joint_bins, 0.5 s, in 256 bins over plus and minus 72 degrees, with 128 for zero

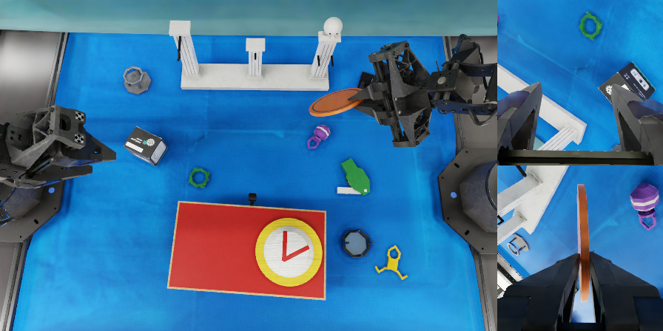R joints -22 -27 52 -11 27 129, 137 -176 155, 33 55 -77, -70 -41 -59, 5. L joints 1 -46 50 -1 52 78, 2 222 212, 1 -57 -82, -23 80 -55, 51. Camera -137 -2 687, 28 1 -96, 2 -100 -1

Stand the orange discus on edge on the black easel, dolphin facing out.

92 144 106 155 168 127 0 128 128 128 128 128 128 182
